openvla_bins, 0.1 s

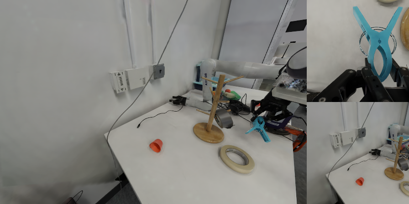R 514 93 478, -16 86 49, -83 -39 41, 33. Camera 454, -6 -89 -45

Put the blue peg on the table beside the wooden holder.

128 134 141 121 144 134 0
